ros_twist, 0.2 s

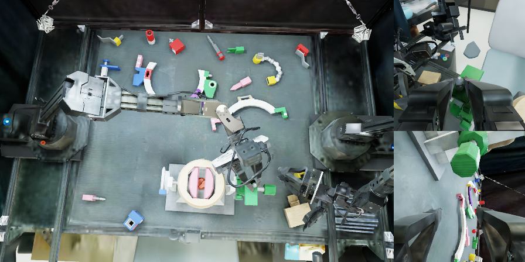R -123 -253 101, 34 90 -28, 31 17 93, 45. L -172 -153 214, -78 -44 -45, -49 87 0, 12. Camera -254 -10 1008, 27 1 -96, 4 -100 0

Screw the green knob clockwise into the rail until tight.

right_twist: {linear: {x: -0.100, y: -0.024, z: 0.042}, angular: {x: 0.50, y: -0.66, z: 0.80}}
right_gripper: {position: 0.045}
left_twist: {linear: {x: 0.000, y: 0.000, z: 0.000}, angular: {x: 0.00, y: 0.00, z: 0.00}}
left_gripper: {position: 0.000}
